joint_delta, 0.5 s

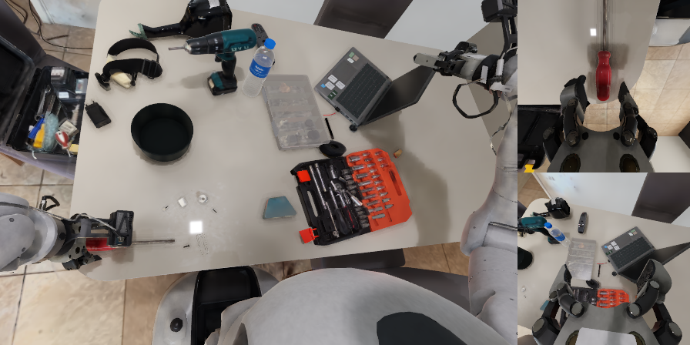R joints -30 -38 77 -99 -28 4 79, 565 -347 375, 80 22 -56, 27 -96 0, 121. L joints 89 22 -52 -121 60 -34 -3, 213 382 47, 1 -25 -97, -100 -1 0, 54. Camera 162 191 705, 31 -28 -91, -8 -96 27

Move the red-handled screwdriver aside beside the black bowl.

L520462491516517501486501
